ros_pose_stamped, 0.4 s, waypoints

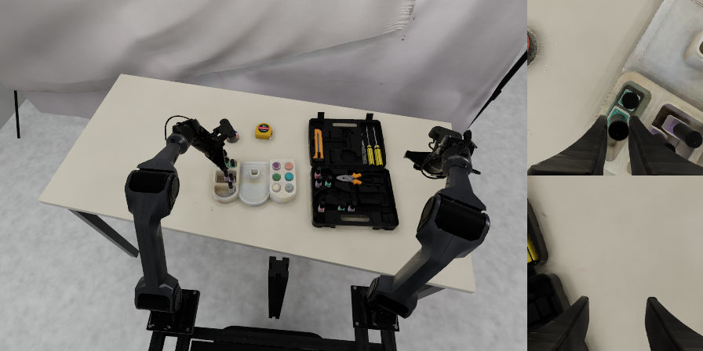R 379 -477 136, 33 -18 -93, -46 -89 1, 40. L 466 162 85, 20 -33 -92, -88 -47 -3, 14. Camera -132 15 962, 51 1 -86, 0 -100 -2
right_pose: {position: {x: 0.3793, y: -0.4773, z: 0.1364}, orientation: {x: 0.954, y: -0.232, z: 0.185, w: 0.048}}
right_gripper: {position: 0.0397}
left_pose: {position: {x: 0.4659, y: 0.1620, z: 0.0849}, orientation: {x: 0.839, y: -0.507, z: 0.175, w: 0.089}}
left_gripper: {position: 0.0136}

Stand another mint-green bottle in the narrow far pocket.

right_pose: {position: {x: 0.3798, y: -0.4775, z: 0.1364}, orientation: {x: 0.954, y: -0.231, z: 0.186, w: 0.049}}
right_gripper: {position: 0.0401}
left_pose: {position: {x: 0.4662, y: 0.1611, z: 0.0699}, orientation: {x: 0.840, y: -0.509, z: 0.162, w: 0.095}}
left_gripper: {position: 0.0000}
